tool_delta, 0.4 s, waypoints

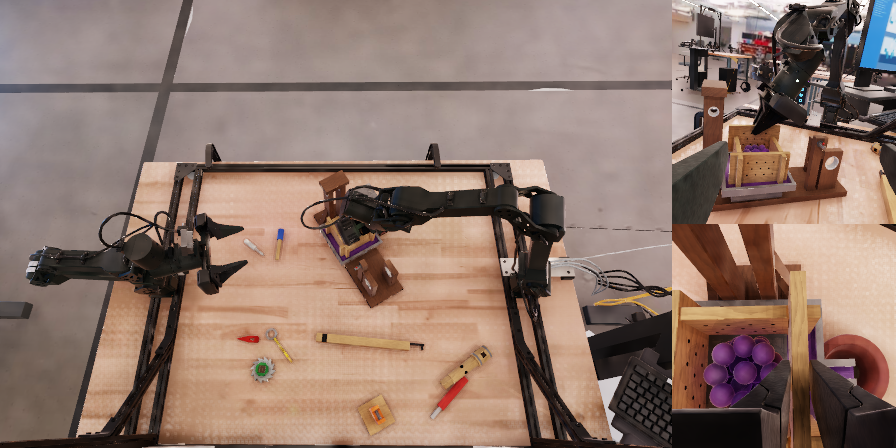R 61 925 451, -25 87 43, 87 0 50, 8. L -219 822 336, 97 -5 23, 22 -12 -97, 80. Camera 1043, -1 90 43, 100 1 0

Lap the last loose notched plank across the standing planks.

R496500508500500500492 L500500500
